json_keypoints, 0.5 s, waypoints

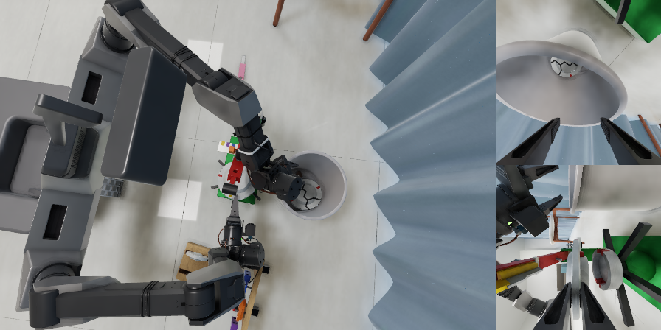R 324 -67 246, -7 98 -16, -1 -16 -99, 10. L 509 37 276, 65 25 -72, -44 89 -9, 54. Camera 365 -89 1080, -2 16 -99, 99 15 0
{"right": {"points": [332.1, -185.5, 265.1, 324.2, -65.0, 260.4, 324.0, -69.8, 231.0]}, "left": {"points": [431.1, 6.3, 361.5, 492.8, 69.5, 272.3, 525.6, 3.7, 278.9]}}

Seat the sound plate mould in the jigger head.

{"right": {"points": [333.1, -179.7, 248.7, 323.3, -59.9, 241.8, 323.2, -62.7, 222.0]}, "left": {"points": [431.2, 6.2, 361.4, 492.9, 69.4, 272.2, 525.7, 3.7, 278.8]}}
